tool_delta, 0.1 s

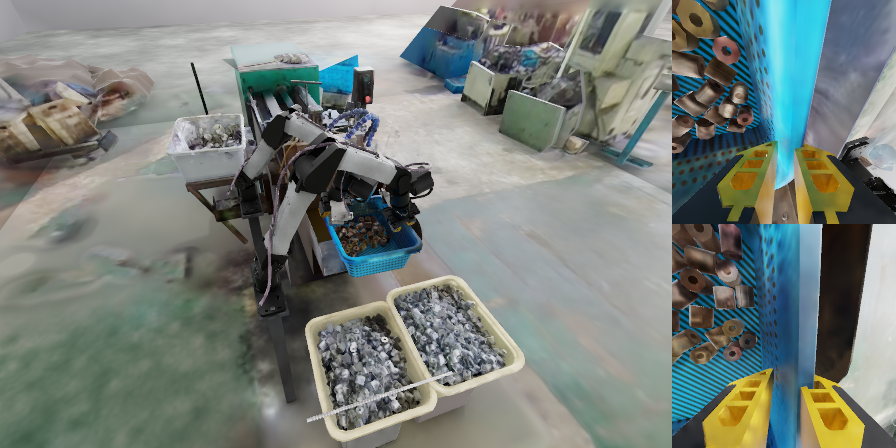R 215 682 813, 19 94 27, 93 -26 27, 19. L -28 670 855, -32 95 8, -92 -29 -26, 13. Camera 1490, 0 64 77, 100 0 0

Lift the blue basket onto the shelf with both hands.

R494494500503499499529 L509500505500504499535
